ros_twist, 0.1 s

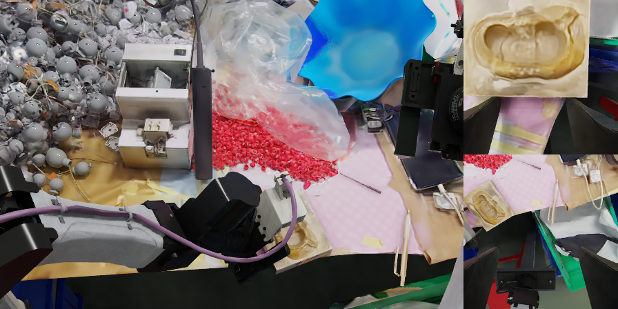R 275 -279 307, 47 -1 -88, 0 -100 1, 87. L 235 -83 18, 37 -62 -69, -86 -51 0, 70. Camera -64 -85 813, 50 8 -86, 16 -99 0

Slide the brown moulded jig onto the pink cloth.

right_twist: {linear: {x: 0.000, y: 0.000, z: 0.000}, angular: {x: 0.00, y: 0.00, z: 0.00}}
right_gripper: {position: 0.087}
left_twist: {linear: {x: 0.011, y: -0.013, z: 0.000}, angular: {x: 0.00, y: 0.00, z: 0.00}}
left_gripper: {position: 0.070}
